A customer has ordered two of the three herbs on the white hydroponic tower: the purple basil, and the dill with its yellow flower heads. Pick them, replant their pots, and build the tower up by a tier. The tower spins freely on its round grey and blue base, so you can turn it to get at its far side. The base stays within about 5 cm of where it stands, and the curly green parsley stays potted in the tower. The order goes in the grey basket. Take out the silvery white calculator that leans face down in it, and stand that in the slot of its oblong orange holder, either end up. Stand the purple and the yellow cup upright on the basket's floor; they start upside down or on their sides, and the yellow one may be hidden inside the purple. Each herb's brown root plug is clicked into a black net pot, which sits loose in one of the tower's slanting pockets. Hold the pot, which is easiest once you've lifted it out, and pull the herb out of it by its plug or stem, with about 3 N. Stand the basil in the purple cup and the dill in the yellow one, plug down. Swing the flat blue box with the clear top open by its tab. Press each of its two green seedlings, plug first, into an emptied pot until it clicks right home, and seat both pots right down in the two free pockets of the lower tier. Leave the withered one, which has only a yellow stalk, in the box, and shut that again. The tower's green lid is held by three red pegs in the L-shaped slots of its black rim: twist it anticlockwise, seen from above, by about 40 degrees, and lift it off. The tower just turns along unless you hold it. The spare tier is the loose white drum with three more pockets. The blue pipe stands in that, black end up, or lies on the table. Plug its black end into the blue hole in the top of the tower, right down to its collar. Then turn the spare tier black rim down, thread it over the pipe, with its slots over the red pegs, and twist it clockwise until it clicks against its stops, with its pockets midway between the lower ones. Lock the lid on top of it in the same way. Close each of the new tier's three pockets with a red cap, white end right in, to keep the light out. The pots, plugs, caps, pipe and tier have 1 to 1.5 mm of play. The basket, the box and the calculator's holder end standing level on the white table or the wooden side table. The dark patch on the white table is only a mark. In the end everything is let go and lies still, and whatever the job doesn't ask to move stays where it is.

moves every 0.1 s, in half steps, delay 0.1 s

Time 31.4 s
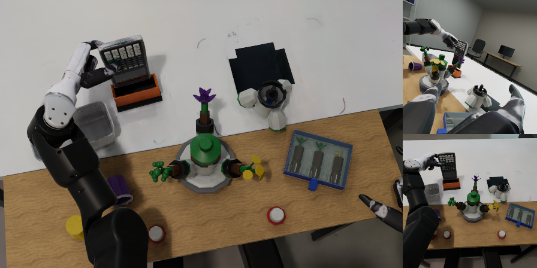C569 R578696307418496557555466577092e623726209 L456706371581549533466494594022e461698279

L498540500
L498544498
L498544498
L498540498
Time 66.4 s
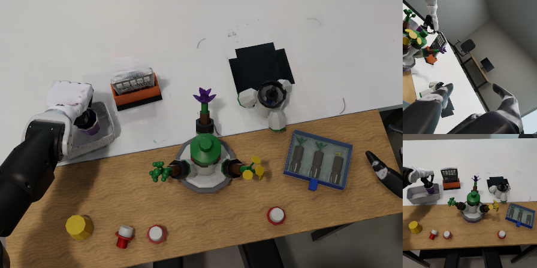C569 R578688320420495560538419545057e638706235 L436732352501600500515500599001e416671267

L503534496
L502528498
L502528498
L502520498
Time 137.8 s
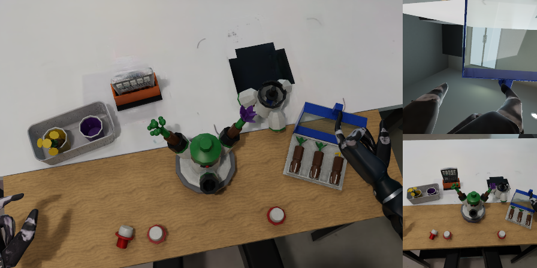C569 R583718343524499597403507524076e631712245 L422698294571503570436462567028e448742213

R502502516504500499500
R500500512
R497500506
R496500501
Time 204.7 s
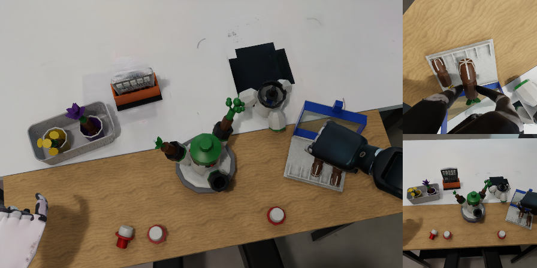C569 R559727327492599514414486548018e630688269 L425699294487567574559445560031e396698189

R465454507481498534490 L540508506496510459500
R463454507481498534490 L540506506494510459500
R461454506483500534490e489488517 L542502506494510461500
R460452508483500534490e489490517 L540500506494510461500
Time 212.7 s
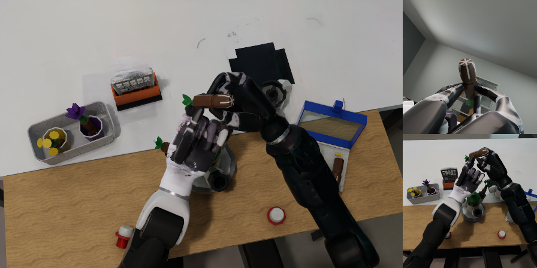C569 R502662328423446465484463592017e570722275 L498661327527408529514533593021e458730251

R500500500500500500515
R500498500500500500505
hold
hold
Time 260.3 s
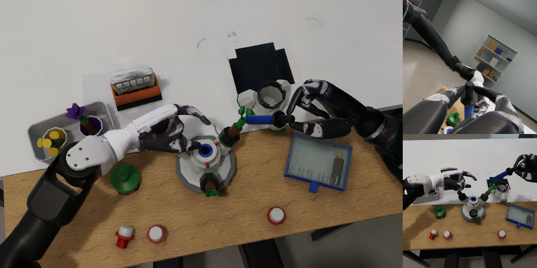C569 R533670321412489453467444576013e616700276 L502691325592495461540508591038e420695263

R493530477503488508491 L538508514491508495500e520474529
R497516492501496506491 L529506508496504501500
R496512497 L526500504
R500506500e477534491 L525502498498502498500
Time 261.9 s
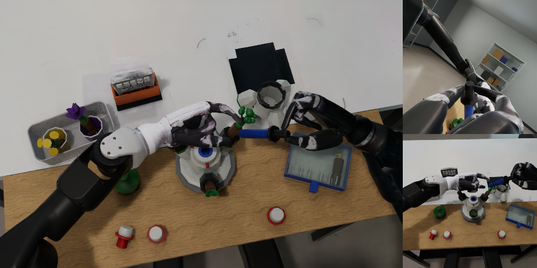C569 R532673319414487450466442574013e606714273 L513692326590491457544511589038e425689269

R498504498
R498504498
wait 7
L508500497
L515498494502502498500
L519498493
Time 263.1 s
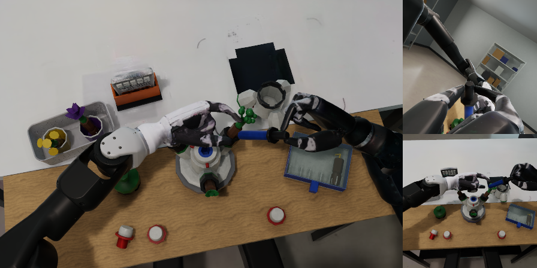C569 R532673319414487450466442574013e606714273 L513692326590491458543511590038e426689270

L520498491
L520500491e503488507
L520500491e503484508
L520500491
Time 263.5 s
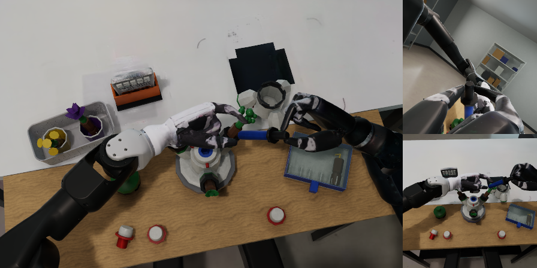C569 R532673319414487450466442574013e606714273 L517692324590490457544510589038e426689270

L511496496
L507498497
L504498499
L504498499502502498463
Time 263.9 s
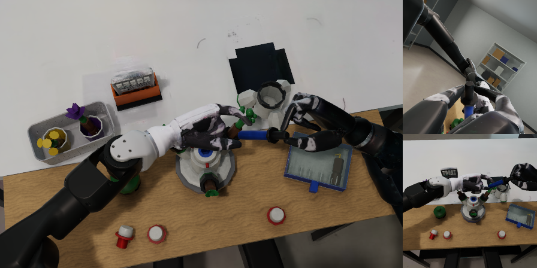C569 R532673319414487450466442574013e606714273 L517691324590491457544510589025e426688271

L502498498502502498463
L505500497502500500491
L505500497500500500491
L502500498500500500491
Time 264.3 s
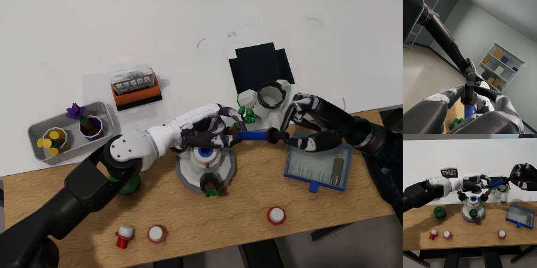C569 R532673319414487450466442574013e606714273 L517691324590490457544509589013e426688271

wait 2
L504500499
hold
R500500500498500500524
R500500500498500500524
R500500500500500500516
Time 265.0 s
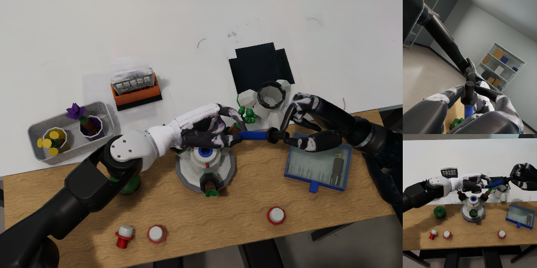C569 R532673319414487450465442574026e606714273 L517691324590490457544509589013e426688271

R502500500500500500505
hold
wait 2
R522504513
R545508525
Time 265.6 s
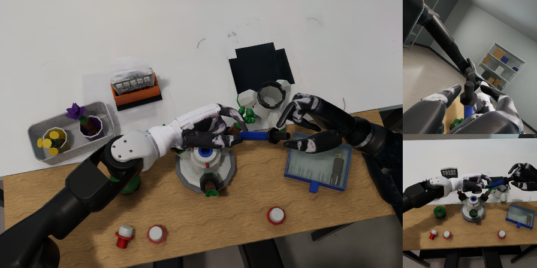C569 R534674319415487449465443574028e607714272 L517691324590490456544509589013e427688271

R562514529496510499500e504512486
R571514527494518499500e510520473
R569526510490524501500
R563542497484528496500 Le497486504
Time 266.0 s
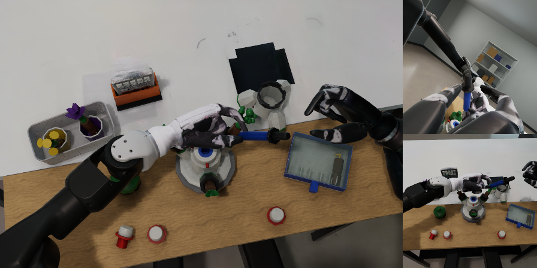C569 R545674324411484458473444578028e610716268 L517691324590490456544509589013e427687271

R570542490482534495500 L496500499513504510491e495472507
R575542487483536493500e539534411 L490496501527506520491
R573544484483536493500e532534408 L483486504535506523491
R569544484482536497500 L483486506535506525491
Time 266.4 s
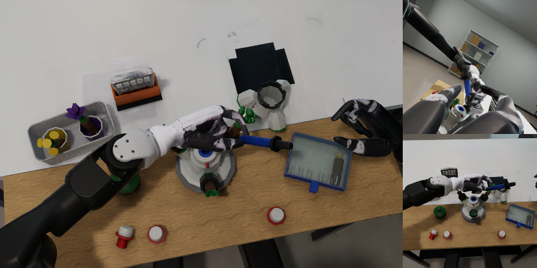C569 R560679323403483483493452587028e617721254 L517692323588506453547501588013e426683272

R565546483480534497500 L483488506533506525491
R569544484481534495500 L485486506533506525491
R569542484482536495500 L485486504533506523491
R569542484482536495500 L486486502533506523491
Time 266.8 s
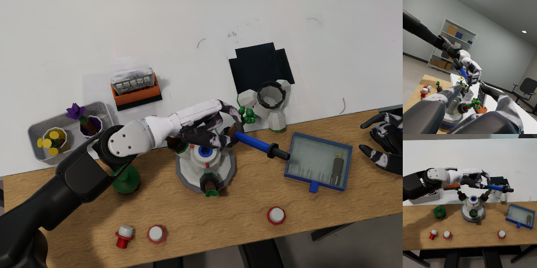C569 R574686320402483511517463591028e622724238 L515692324582535454552489585013e425674273

R542532486486520496500 L486488502533506525491
R516520490492506497500 L486486502533506525491
R503506496 L485484504535506523491
R500500500 L485484504535506523491
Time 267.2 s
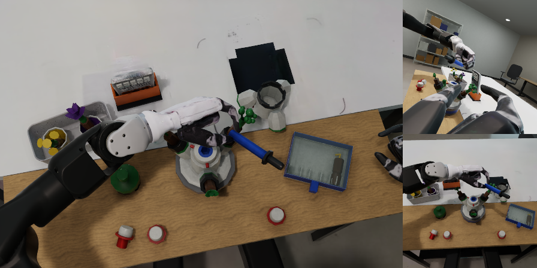C569 R577689319403485517522467592028e624724232 L513692324573556460558481579013e424668273

L485486504533506525491
L486486502533506525491
L488486502533506523491e493474495
L488486502533508523491e493476495
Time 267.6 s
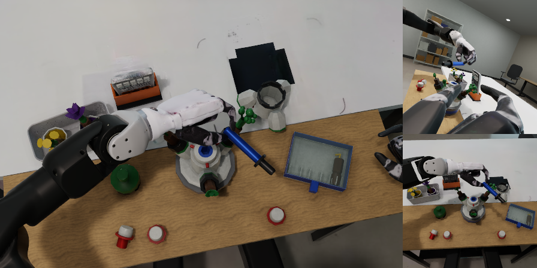C569 R577689319403485517522467592028e624724232 L510691325557578474567474570013e423661273

L486488502531506523491
L486486502533506525491
L486488502533506525491
L486488502533506525491
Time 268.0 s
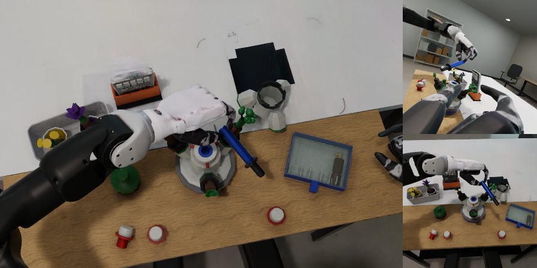C569 R578689319403485517522467592028e624724232 L508690325544589488574472561013e422657272

L486488502533504523491
L486488502533504523491
L486490502531506525491
L488490502531506525491
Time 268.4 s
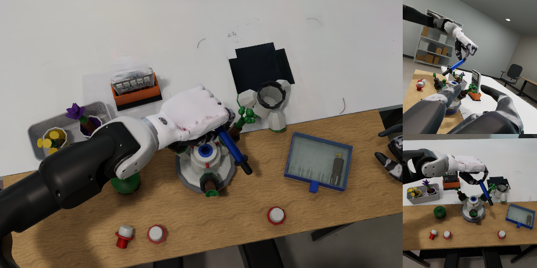C569 R578689319403485518522467592028e624724232 L506690326528596507581472551013e422651271

L488488502533506525491
L488488500533506523491
L486490500533506523491e495486493
L486490502533504525491e495490493
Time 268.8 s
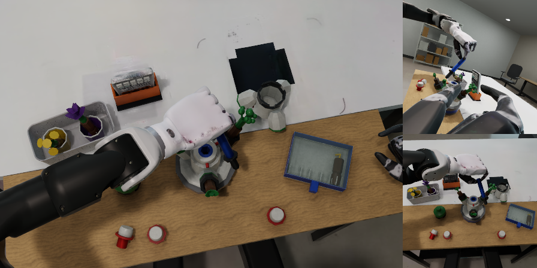C569 R578689319403485518522467592028e624724232 L504688326512595529588476541013e422647271

L486494500531504525491
L488492500531506523491
L486492500531506525491
L484496502531504525491
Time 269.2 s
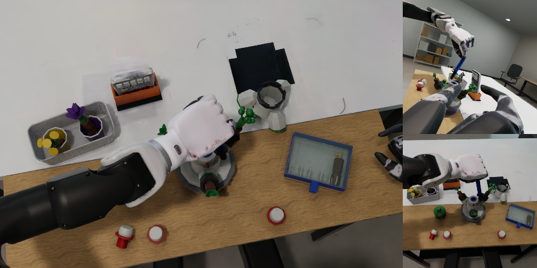C569 R578689319403485518522467592028e624724232 L502687327499587549593483532013e422645270

L486496502531504523491e494508499
L486500500529504522491e492520501
L490510499516502513491
L492520499505500505491
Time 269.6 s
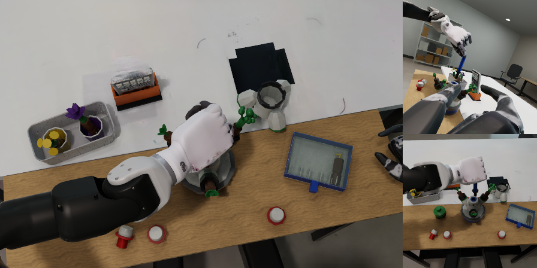C569 R578689319403485518522467592028e624724232 L500686327489574566596491526013e421646270

L492518503503498505491
L494520501503498505491e492546503
L496518499503500505491e490556502
L498520498
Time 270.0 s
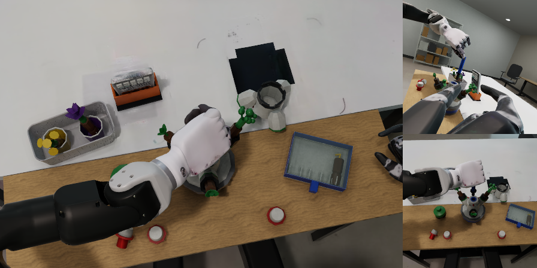C569 R578689319403485518522467592028e624724232 L499689327487571569596494525013e421650270

L496516499
L498506502
hold
hold
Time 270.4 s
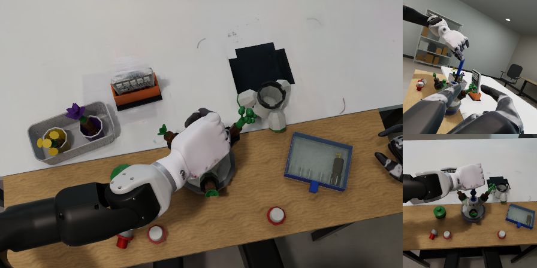C569 R578689319403485518522467592028e624724232 L499691327487573567596494526013e420654271

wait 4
L502506498498500500491
L505510495494500499491
L505516495
L502520498e500538502
L502522498e498548502
L500528498
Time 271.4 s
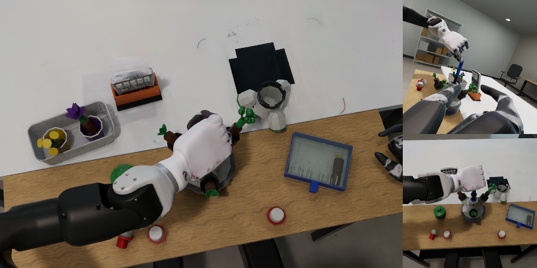C569 R578689319403485518522467592028e624724232 L500693327487573567597494525012e420657271

L500530498
L500526498
L500522498e500538500
L500520500e498542498
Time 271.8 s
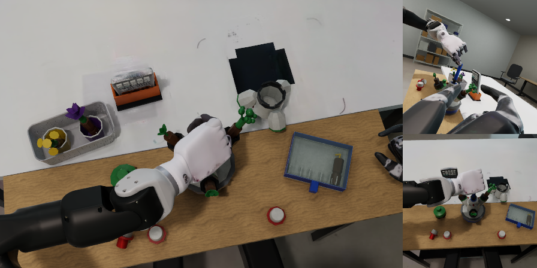C569 R578689319403485518522467592028e624724232 L500697326487573567597494525012e420664271

L500520498
L500520498
L500518500
L502516498
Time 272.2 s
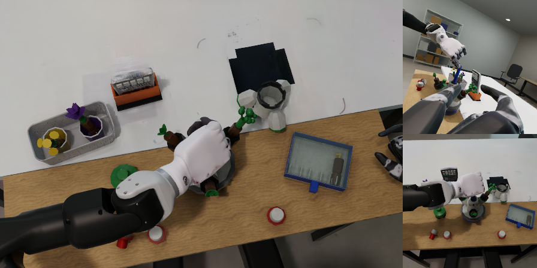C569 R578689319403485518522467592028e624724232 L500700326487573567596494526012e420668271

L500512498e500522498
L500510498e500520498
L500512498
L502510498
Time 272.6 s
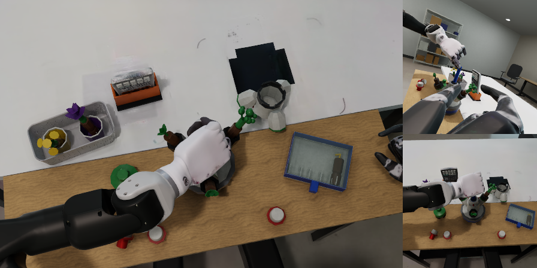C569 R578689319403485518522467592028e624724232 L500700327488573567596493526012e420670271

L502510498
L500510498
L500510498
L500510498
L500510498
L500510498
L500508498
L500508498
L500508498
R485520518495502495540 L500506498
R472538538489502490540 L500504500
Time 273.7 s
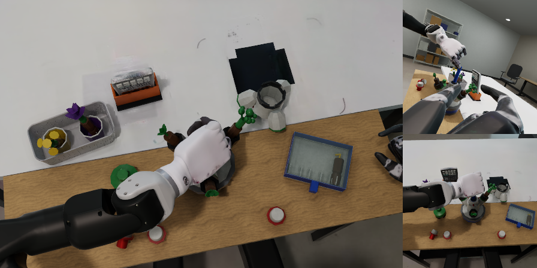C569 R576692321402489518521469593055e624724234 L500700327488573567596493526012e420670271

R464542549487500490533 L500502500
R481518536493502495517
R477518535493502495509 L500502498500500500526e500516498
R471532544491502491500 L500502498500500500526e500520498
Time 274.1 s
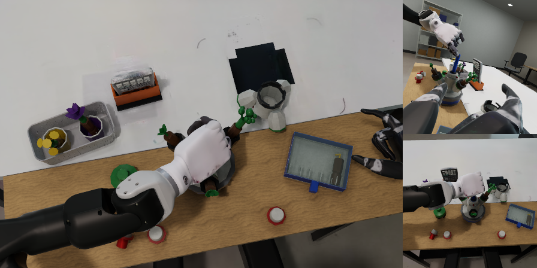C569 R572697327402495520521473594078e622724238 L500700327488573567596493526014e420671271

R462540551487500490500 L500502498500500500518
R479518535493502495500 L500496500500500498505
R476516537495502495500 L499478492
R471532544491502491500e494486542 L501468480
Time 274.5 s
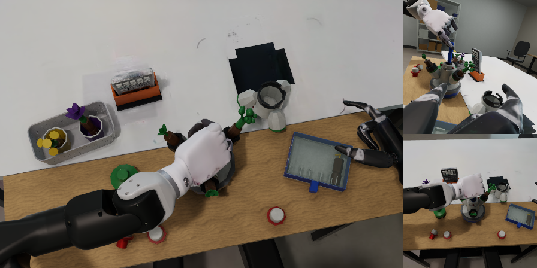C569 R566705335402503521520480596079e620723245 L500701325487575565596494526029e420673270

R462542553485502490500e490484551 L504458472
R479518535493500493500 L500464484e496500497
R482510540495502493500 L492466487503498490500e488510488
R473528547491502491500 L486470484500496486500
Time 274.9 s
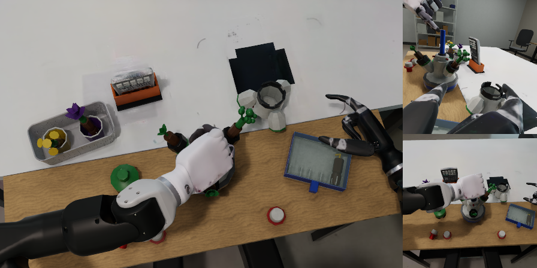C569 R561712343403511521520486597079e617722252 L501696321489575566596491526029e419673269

R464538553487502490500 L481476477496496485500
R472518536493500495500e490482539 L486480488499496490500
R470516536493500495500e490480541 L477484493498496486500e476522474
R471526544491502491500 L471488492495496477500e467534463
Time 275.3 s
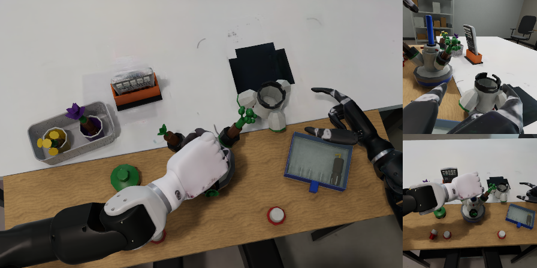C569 R555720350404519521520493598079e613720260 L498694318496577563595483527029e414676265

R468530556489504490500 L461492490494494475500
R454530552491502493500 L455496487494492473500
R442528548491500493500 L451494489493492469500
R450520537493500495500e465482547 L457496492494494475500
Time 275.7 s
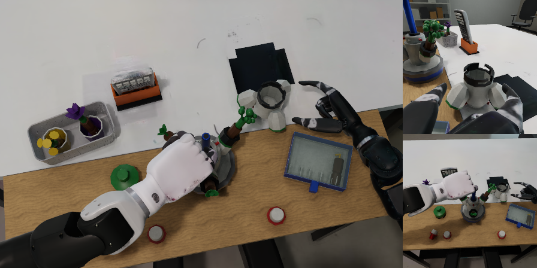C569 R550727358406527521521499598079e609718266 L493693316508580559590468530029e409681258

R469502522e485482530 L451498491492492473500e468540443
R490490511 L449494486491492466500e467544435
R501488508 L440498485489490462500
R501496504 L437502487489490464500
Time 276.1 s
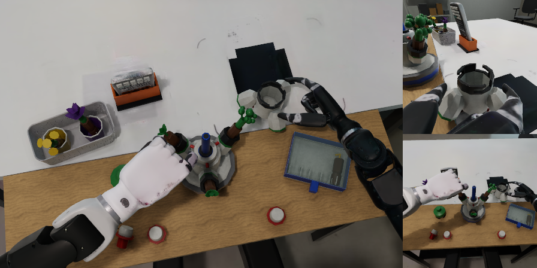C569 R545728360406528520521500598079e606716271 L485692313527580554578449536029e402688246

R502498502 L435502486489490464500
Re511486506 L438502485487490464500
R502498502e513482508 L438502485487490464500
R505494505 L438502485489490464500
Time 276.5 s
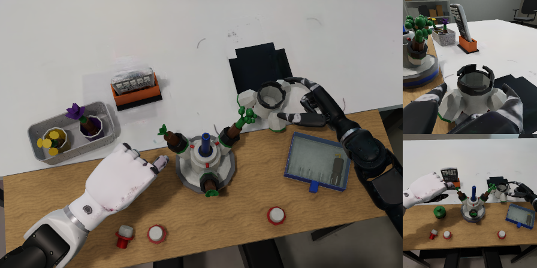C569 R544729359406528519520501598079e607715271 L476692310544575549563435542030e398692234

R507490507 L438502485489490464500
R503494505 L440502485487490464500e489522436
R502496502 L442502485489490464500e493522438
R501496504e509486507 L442502485489490464500
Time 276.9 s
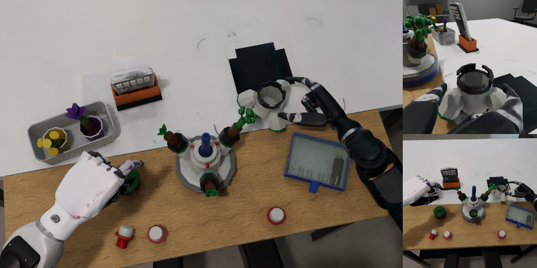C569 R545728360406528520521500598079e608714272 L467691307561565546542425550030e396696223

R502496502e511482508 L442502483487492464500
R505494505 L442500483489492466500
R507492507 L444500484489492466500
R501494504 L444500484489492464500
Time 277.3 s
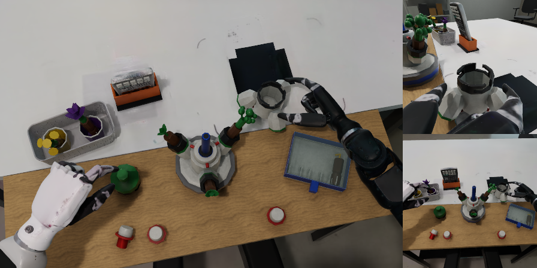C569 R545728360406528520521500598079e609712272 L458691303575551543520421558030e395699214

R501496504 L444500484489492464500
R502496502e507486507 L444500484489490466500
R502496502e509484507 L446498484489492466500
R505494505 L448498482489492464500e508516459
